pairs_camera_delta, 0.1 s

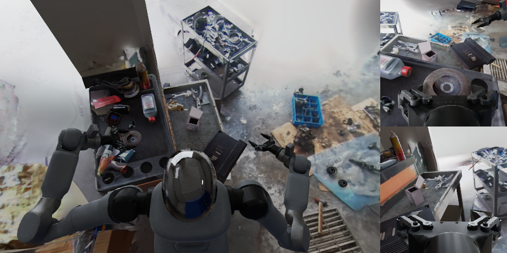R 385 63 1319, -58 -45 67, 81 -39 44, 102. L -298 65 1153, 72 1 70, 45 75 -48, 98. Camera 1198, -1 -46 -89

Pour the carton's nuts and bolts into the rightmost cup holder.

R: position x=-69 y=-25 z=+50 rotation rx=+1.3 ry=-4.7 rz=-6.5 | L: rotation rx=+0.0 ry=+0.0 rz=+0.0 grip=-14
